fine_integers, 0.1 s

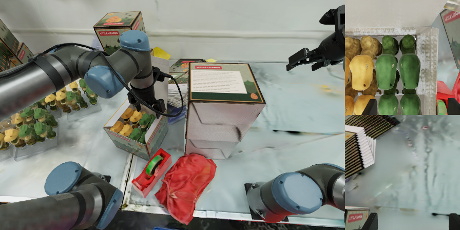R 376 -435 420, 46 2 -89, 4 -100 0, 87. L 264 127 258, 1 0 -100, -34 -94 0, 88. Camera -118 0 756, 61 4 -79, 6 -100 -1
37580,-43510,41976,-30431,-556,-7447,8704,26429,12749,25820,-30915,5500,-135,8760

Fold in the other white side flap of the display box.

37581,-43513,41980,-30431,-556,-7448,8706,26296,12469,24811,-30927,5493,-116,8759
